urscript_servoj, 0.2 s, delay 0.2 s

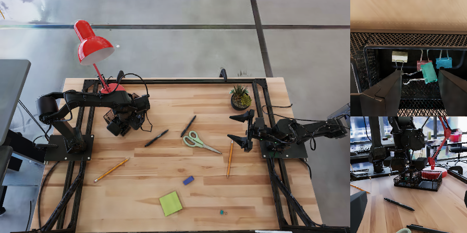R joints 9 1 1 2 23 3, 30 -220 192, 24 97 1, 97 -24 -7, 80. L joints 23 94 55 -56 -9 61, 122 244 45, 11 15 -98, -79 62 1, 28. Camera -305 23 1026, 42 -2 -91, -2 -100 1
servoj([0.1587, 0.0245, 0.0096, 0.0325, 0.3999, 0.0593]) # right
rq_move(0) # right
servoj([0.3997, 1.6474, 0.9623, -0.9764, -0.1582, 1.0612]) # left
rq_move(164) # left

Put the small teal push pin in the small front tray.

servoj([0.4012, 1.6590, 0.9418, -0.9515, -0.1574, 1.0633]) # left
rq_move(115) # left
